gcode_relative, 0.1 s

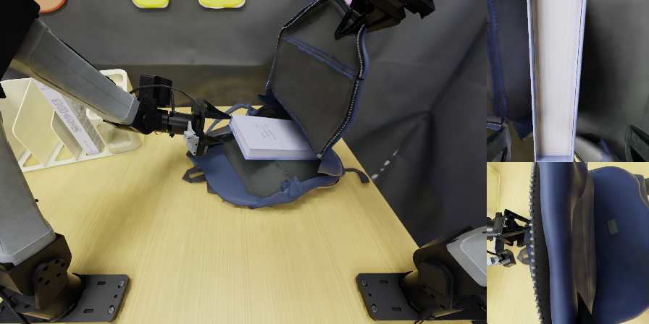R 283 -161 361, 52 42 -74, 26 -91 -33, 5. L 373 56 111, 21 -93 -31, -13 28 -95, 78. Camera -84 2 422, 72 -1 -69, -1 -100 0

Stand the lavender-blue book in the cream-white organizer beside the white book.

T1 G91 G1 X0.0 Y0.0 Z0.0 A0.0 B0.0 C0.0 S0.0
T2 G91 G1 X0.3 Y0.0 Z0.7 A-0.1 B-0.1 C0.3 S77.5
